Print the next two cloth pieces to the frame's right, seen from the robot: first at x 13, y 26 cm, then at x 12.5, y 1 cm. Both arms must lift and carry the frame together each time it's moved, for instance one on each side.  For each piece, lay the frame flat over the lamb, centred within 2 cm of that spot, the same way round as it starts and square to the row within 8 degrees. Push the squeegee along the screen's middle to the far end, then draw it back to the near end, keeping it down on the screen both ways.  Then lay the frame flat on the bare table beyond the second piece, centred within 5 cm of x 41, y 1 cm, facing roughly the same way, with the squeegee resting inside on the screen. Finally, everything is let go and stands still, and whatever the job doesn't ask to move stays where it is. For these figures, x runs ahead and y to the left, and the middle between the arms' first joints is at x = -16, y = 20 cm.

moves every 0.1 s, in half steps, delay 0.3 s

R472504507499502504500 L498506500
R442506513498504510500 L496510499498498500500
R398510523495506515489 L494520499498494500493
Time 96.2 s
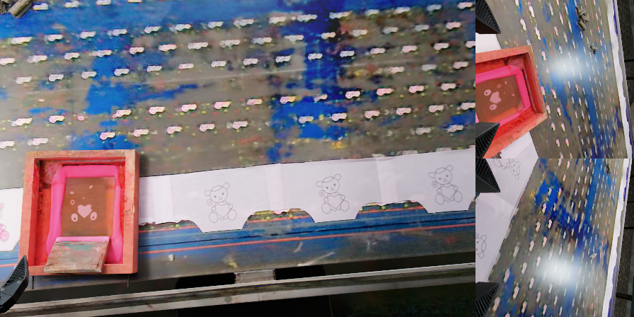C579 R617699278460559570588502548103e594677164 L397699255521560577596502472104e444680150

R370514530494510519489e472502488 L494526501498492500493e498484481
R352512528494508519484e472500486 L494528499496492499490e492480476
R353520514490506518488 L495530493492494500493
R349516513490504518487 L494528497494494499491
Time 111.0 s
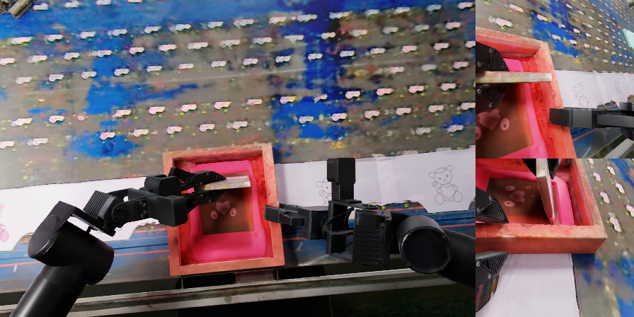C579 R518742271445581521583555509036e628663224 L491735287575561526506533406015e408676192

R499502496 L502494511
R499502496 L501496504
R499502496 L501496504
R499502496 L501496504
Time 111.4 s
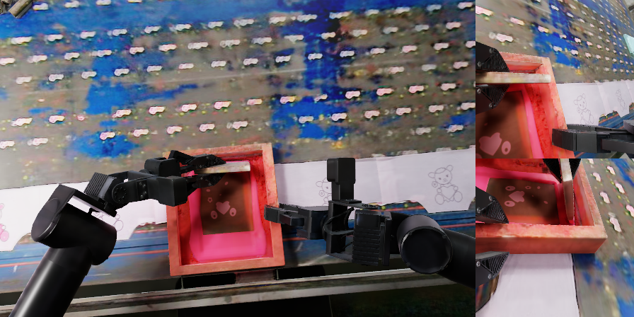C579 R518742271445581521583555509036e628663224 L491734293575561527506534406015e412679198

R499502496 L501496504
R499502496
R499502496
R499502496
R499502496
R499502496 L501500484
R499502496 L502500470
R499502496 L504500440
R499502496 L503500421
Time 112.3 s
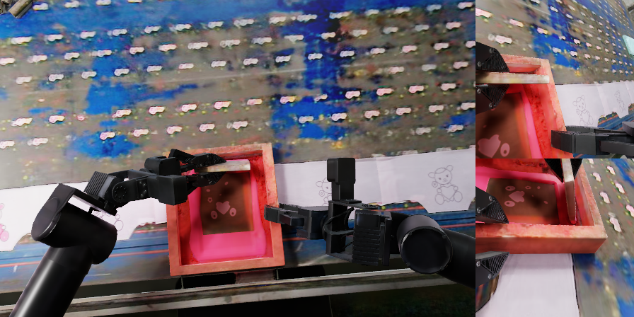C579 R518742271445581521583555509036e628663224 L492733294575560527506535406015e412679197

R499502496 L504504405
R499502496 L503508399
R499502496 L504508393e480466425
R499502496 L505510391e482462425
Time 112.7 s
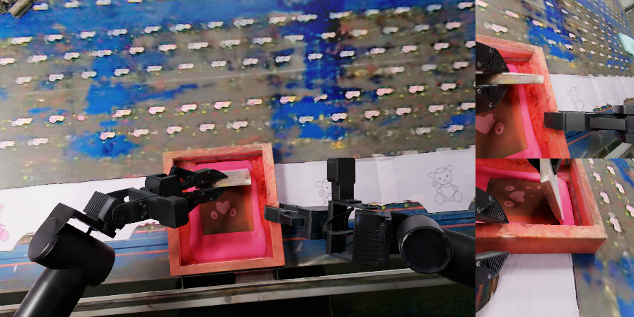C579 R518742271445581521583555509036e628663224 L492732285575560529507536407015e409676190

R499502496 L507508389494500501500
R499502496 L507508389494500501500
R499502496 L506508395494502501500
R499502496 L506508403494504501500
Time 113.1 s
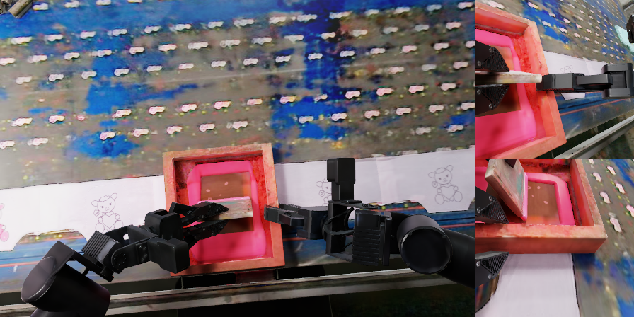C579 R518742271445581521583555509036e628663224 L493731266575560530508537407017e404669175

R499502496 L504508425
R499502496 L502508445
R499502496 L502508468e501490484
R499502496 L502508480e504498489
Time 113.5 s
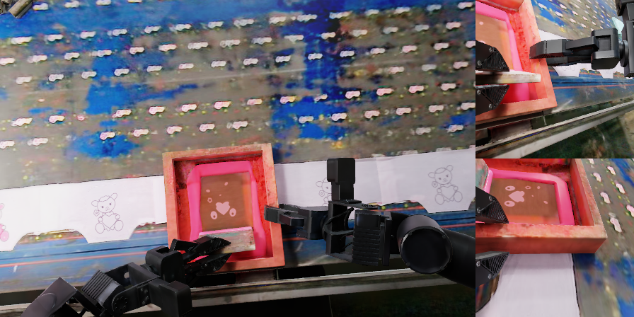C579 R518742270445581521583555509036e628663224 L494731250575560529508536407017e400660167

R499502496 L501506486496500499507
R499502496 L501506486
R499502496 L502506488
R499502496 L502506490
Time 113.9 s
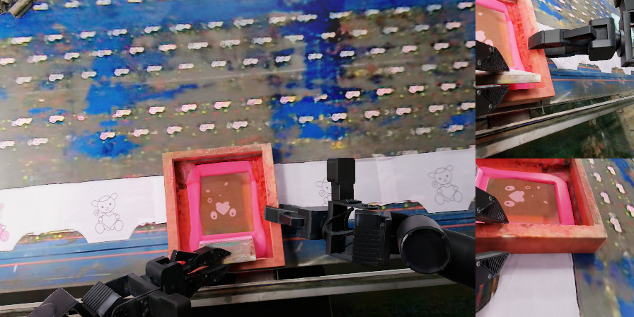C579 R518742270445581521583555509036e628663224 L494731246575560529507535407018e399657164

R499502496 L502506490
R499502496 L502506490
R499502496 L503502496502500500514
R499502496 L504496503506500501513
R499502496 L505486493510500500524
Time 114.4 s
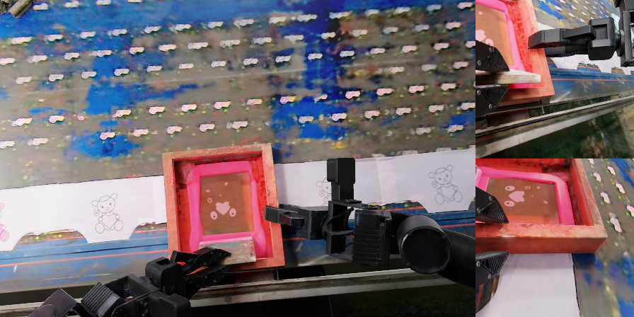C579 R518742270445581521583555509036e628663224 L494731246575560529508535407018e399657164

R499502496 L508480481512500500518
R499502496 L508482459506502501515
R499502496 L509480445500502498508
R499502496 L496472469491490494500
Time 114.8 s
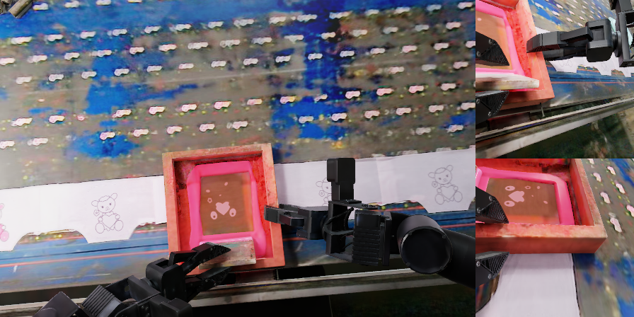C579 R518742270445581521583555509036e628663224 L495729246574559533508541409036e399655163

R499502496 L482468497483478491500
R499502496 L467466524477460483500
R499502496 L455470534472448478500
R499502496 L450482537470444478500
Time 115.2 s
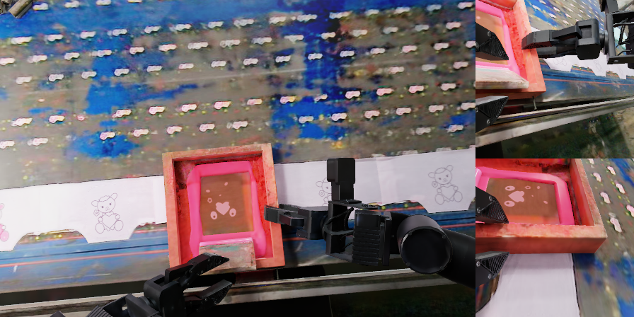C579 R518742270445581521583555509036e628663224 L494724241573558536514539409047e398649158

R499502496 L450492539470442478500e566514431
R499502496 L449498541470442476500e573528439
R499502496 L450500545470442476500
R499502496498500500520 L448502549472442478506
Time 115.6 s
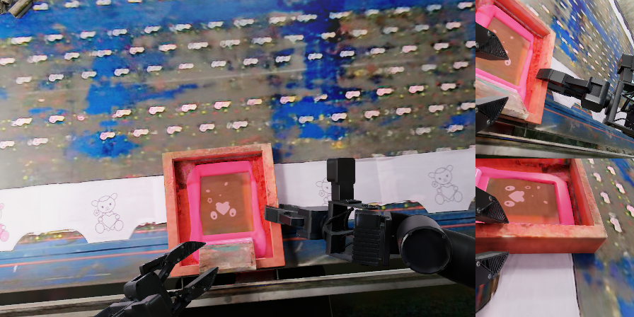C579 R518742270445581521583555509036e628663224 L485720248566557550551515415048e404647148

R499502496498500500520 L449498551474442477506
R498500498505500493515 L449500553474442477505
R500498500511502484506 L448498557476442479500
R493494497519504477500 L447500561476442479500
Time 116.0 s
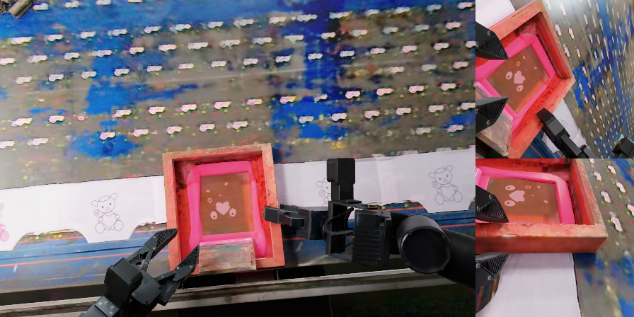C579 R518742270445581521583554508044e628664224 L474722256551560561582486444050e419655140

R493494497524506470500 L449504565476440477500
R488496489523506468500 L470534580485456483500
R487498491523506468500 L493564590494472489500e531564579
R487500491525506468496 L515570570497488493500e489534557
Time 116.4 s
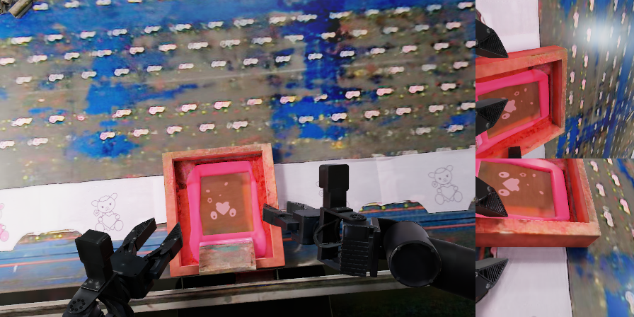C579 R519743272460586532592539511053e624668223 L463726264534569564593464489053e436671143

R489506492525506468500 L522558553
R490508490517504475500e444544475 L518540534
R489508492512502482500e454534473 L516524523
R496504497506502491460 L508510512500500500460e476500510
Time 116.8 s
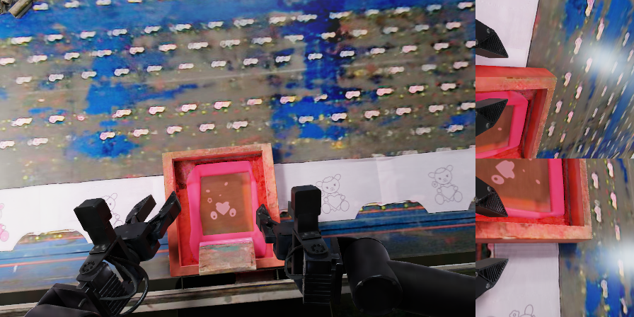C579 R519742272485585551599512510053e614678221 L461737279527570566590458508053e445684157

R498502500500500498460 L504502503500500500460e475496503
R502500502500500500460 L498502498500502502460
R500498502500500500476 L503504496498502500468
R500498502502500500479 L503504496498502500467
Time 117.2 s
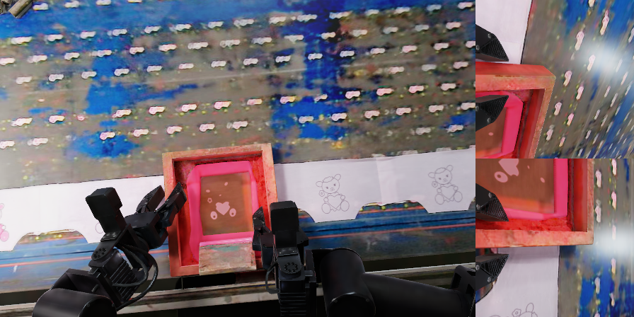C579 R518744271495582557600500509033e606684218 L464741283527570566590458508039e443686161

R500498502502500500479 L503504496498502500467
R500498502500500500479 L503504496
L503504496
L503504496
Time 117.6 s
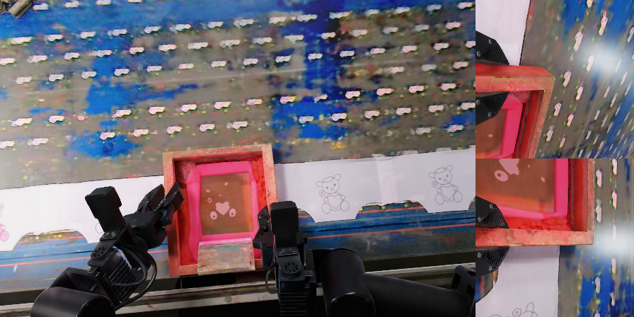C579 R518744271495582557600500509021e606684218 L463741283527570566591458507034e442686161

L503504496
L503502496
L503502496
L502502498
L502502498
L503502496
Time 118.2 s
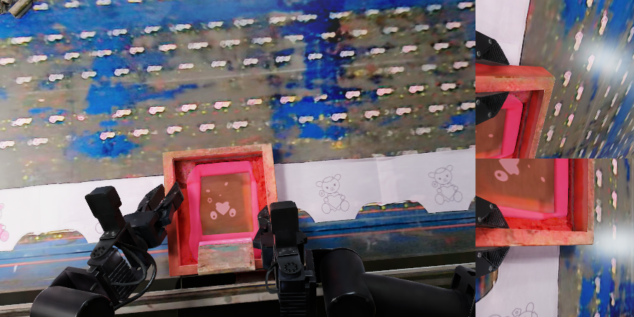C579 R518744271495582557600500509021e606684218 L463741283527571565591458507034e442686161

L503502496
L503502496
R498484502 L505488497
R494470501 L509472498
R519456506 L534454505
R544446513e544478482 L557442511e509506508
R581460516e575454470 L595458514505500497490e515508509
R604482512 L620478513
R616492510 L632488511
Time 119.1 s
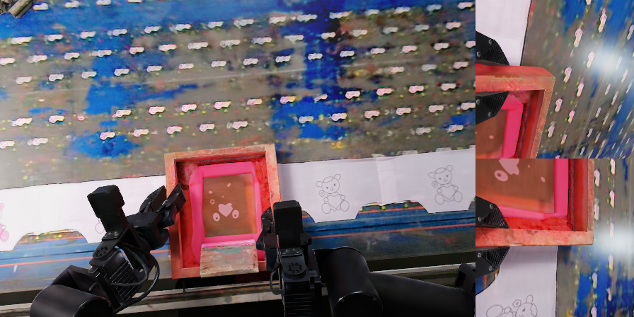C579 R521739270496583556600498509021e610681218 L466737282526572564591460509033e444687162

R617492515 L630488513
R618492513e585386482 L630490513503502494490e534512525
R618492513e574378488 L632490511e527512530
R616496510 L630490511
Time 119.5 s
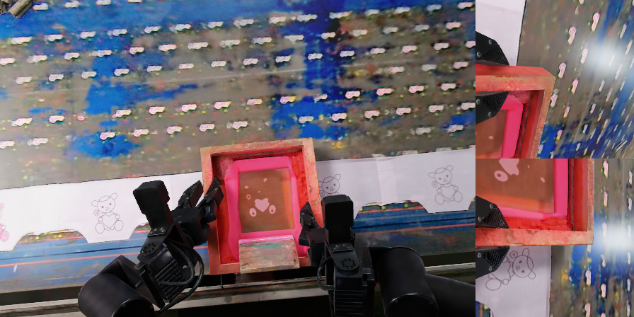C579 R542736272495583556600499509021e627666214 L488734284525572565591460508033e451689165

R618496511 L630490511
R598506509 L612500510
R580516507 L594512508e517508536
R544526504 L556520505e488510532
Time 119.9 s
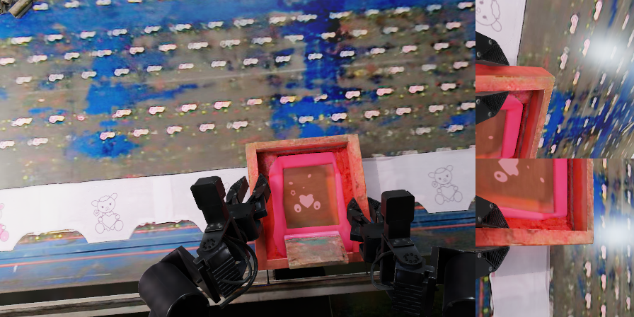C579 R567735274495583556600500509022e641643213 L512734287526571565591460508033e459691170

R514530501 L528522503
R500524502 L512516502
R500516502 L508510502e470506519
R499510504 L506502501e461506523
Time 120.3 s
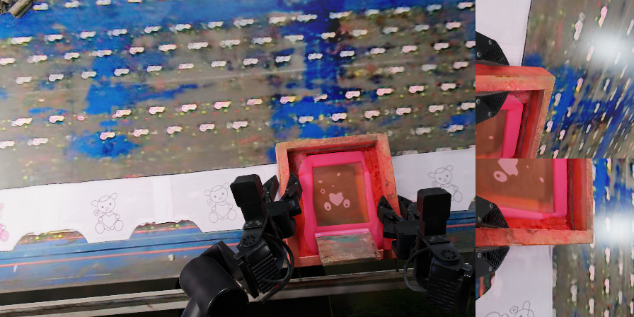C579 R580740276496582556600499509022e644630216 L525739288526571565591459508032e462692175

R498508502 L504502503
R498506500 L502502500500502500505
R500504500 L502504498e472502519
L502504498e472502517
